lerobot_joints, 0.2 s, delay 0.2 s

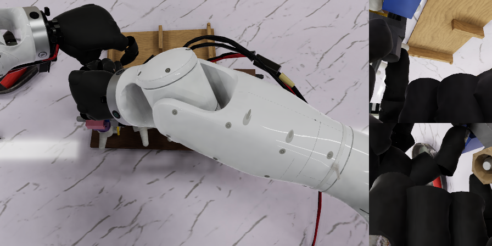R joints -47 -77 20 -90 -110 -38 11, 430 139 133, 44 -8 -90, -18 -98 0, 31, tips -19 -121 209, -10 -159 202, -24 -125 103, -9 -127 94, 10 -120 89. L joints 49 -44 -34 -77 41 -38 -7, 481 130 128, -36 -38 -85, 76 -65 -4, 9, tips 6 151 190, 4 160 183, -15 136 94, 0 135 82, 16 127 79. Camera 151 -2 700, 35 2 -93, 0 -100 -2
{"right_j1.pos": -46.8, "right_j2.pos": -76.8, "right_j3.pos": 19.8, "right_j4.pos": -89.8, "right_j5.pos": -109.5, "right_j6.pos": -38.1, "right_j7.pos": 11.3, "right_grip.pos": 33, "right_thumb_x.pos": -19.0, "right_thumb_y.pos": -120.6, "right_thumb_z.pos": 208.9, "right_index_x.pos": -9.6, "right_index_y.pos": -158.5, "right_index_z.pos": 202.4, "right_middle_x.pos": -24.2, "right_middle_y.pos": -124.9, "right_middle_z.pos": 103.2, "right_ring_x.pos": -8.6, "right_ring_y.pos": -126.9, "right_ring_z.pos": 94.0, "right_little_x.pos": 9.8, "right_little_y.pos": -120.1, "right_little_z.pos": 89.3, "left_j1.pos": 48.8, "left_j2.pos": -44.0, "left_j3.pos": -34.0, "left_j4.pos": -77.3, "left_j5.pos": 41.4, "left_j6.pos": -37.9, "left_j7.pos": -7.4, "left_grip.pos": 10, "left_thumb_x.pos": 6.0, "left_thumb_y.pos": 150.6, "left_thumb_z.pos": 189.5, "left_index_x.pos": 4.0, "left_index_y.pos": 159.9, "left_index_z.pos": 183.3, "left_middle_x.pos": -14.8, "left_middle_y.pos": 135.7, "left_middle_z.pos": 93.9, "left_ring_x.pos": 0.3, "left_ring_y.pos": 135.5, "left_ring_z.pos": 82.4, "left_little_x.pos": 15.9, "left_little_y.pos": 126.5, "left_little_z.pos": 79.4}

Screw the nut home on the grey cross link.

{"right_j1.pos": -31.8, "right_j2.pos": -73.7, "right_j3.pos": 8.8, "right_j4.pos": -78.1, "right_j5.pos": -120.2, "right_j6.pos": -34.5, "right_j7.pos": -29.6, "right_grip.pos": 37, "right_thumb_x.pos": -18.7, "right_thumb_y.pos": -120.9, "right_thumb_z.pos": 208.8, "right_index_x.pos": -9.5, "right_index_y.pos": -158.3, "right_index_z.pos": 202.3, "right_middle_x.pos": -24.2, "right_middle_y.pos": -124.9, "right_middle_z.pos": 103.2, "right_ring_x.pos": -8.6, "right_ring_y.pos": -126.9, "right_ring_z.pos": 94.0, "right_little_x.pos": 9.7, "right_little_y.pos": -120.1, "right_little_z.pos": 89.2, "left_j1.pos": 48.8, "left_j2.pos": -44.0, "left_j3.pos": -34.0, "left_j4.pos": -77.3, "left_j5.pos": 41.4, "left_j6.pos": -37.9, "left_j7.pos": -7.4, "left_grip.pos": 0, "left_thumb_x.pos": 5.8, "left_thumb_y.pos": 150.6, "left_thumb_z.pos": 189.6, "left_index_x.pos": 4.2, "left_index_y.pos": 159.7, "left_index_z.pos": 183.2, "left_middle_x.pos": -14.9, "left_middle_y.pos": 135.8, "left_middle_z.pos": 93.9, "left_ring_x.pos": 0.2, "left_ring_y.pos": 135.5, "left_ring_z.pos": 82.4, "left_little_x.pos": 15.9, "left_little_y.pos": 126.5, "left_little_z.pos": 79.4}
